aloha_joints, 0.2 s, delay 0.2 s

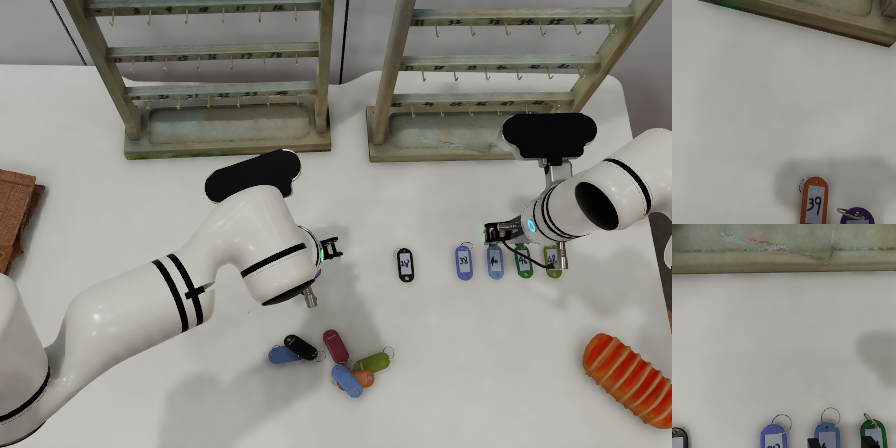R joints 50 84 -136 -61 69 63 31, 435 -265 72, 20 0 -98, 3 -100 0, 31. L joints -70 -116 135 52 -47 -61 -82, 410 -1 69, 28 -9 -96, 25 -95 16, 21. Camera 151 3 866, 36 -5 -93, -2 -100 4
[-1.214, -2.031, 2.360, 0.904, -0.819, -1.070, -1.433, 0.34, 0.881, 1.458, -2.368, -1.073, 1.198, 1.094, 0.548, 0.49]

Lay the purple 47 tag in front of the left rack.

[-1.254, -2.116, 2.410, 0.708, -0.822, -0.868, -1.182, 0.25, 0.881, 1.458, -2.368, -1.073, 1.198, 1.094, 0.548, 0.49]
